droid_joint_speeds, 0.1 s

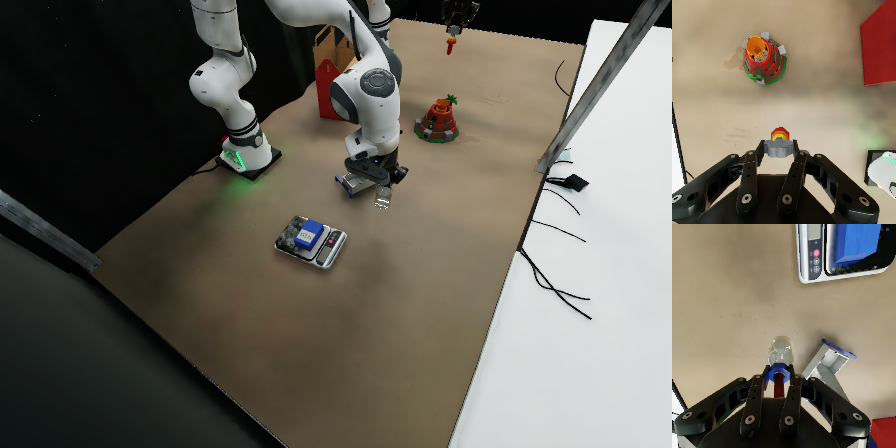R joints 11 15 -14 -123 25 133 70, 564 -502 151, 0 24 -97, -100 0 0, 36. L joints -18 -3 -11 -121 0 119 61, 469 267 299, 0 0 -100, -100 -1 0, 49. Camera 811 -1087 771, -37 48 -80, 84 54 -6

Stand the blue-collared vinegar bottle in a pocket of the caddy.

[0.04, -0.51, -0.07, -0.59, -0.07, 0.23, 0.42, 1.00, 0.00, 0.00, 0.00, 0.00, 0.00, 0.00, 0.00, 0.91]
